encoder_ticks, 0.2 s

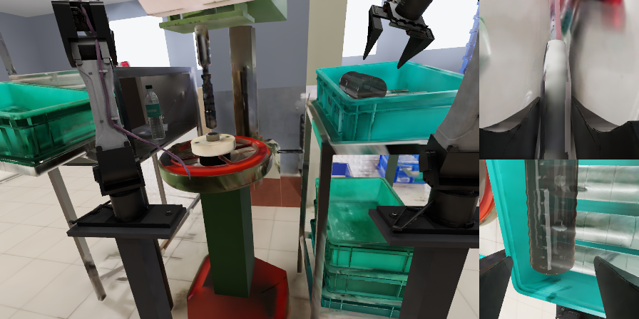R joints -6 75 94 -72 -19 4, 279 -281 292, 59 27 -76, 4 -95 -31, 86. L joints 34 116 136 -46 9 4, 466 597 353, 82 37 -43, 41 -91 0, 30. Camera -404 -5 277, 93 15 -34, 13 -99 -7
1979,2902,3113,1224,1829,2093,86,2433,3367,3597,1521,2150,2096,30

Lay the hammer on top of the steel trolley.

1979,2902,3113,1224,1829,2093,87,2433,3365,3592,1529,2152,2095,60
